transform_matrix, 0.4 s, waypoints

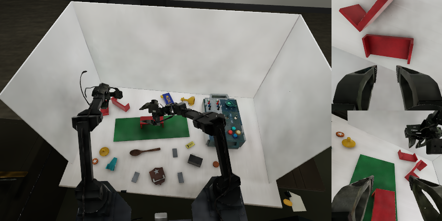R 440 95 151, 12 91 -40, 94 3 35, 65. L 589 360 91, 21 34 -92, -96 -13 -26, 32. Camera -167 -8 1059, 57 -4 -82, -6 -100 1
right matrix: -0.334 0.935 0.119 0.440 0.414 0.032 0.910 0.095 0.847 0.353 -0.398 0.151; gripper: 0.065
left matrix: 0.205 -0.957 0.207 0.589 -0.933 -0.127 0.336 0.360 -0.295 -0.262 -0.919 0.091; gripper: 0.032

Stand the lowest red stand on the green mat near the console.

right matrix: -0.333 0.935 0.119 0.440 0.412 0.030 0.911 0.095 0.848 0.352 -0.396 0.152; gripper: 0.066
left matrix: 0.166 -0.986 0.012 0.566 -0.928 -0.152 0.341 0.345 -0.334 -0.067 -0.940 0.090
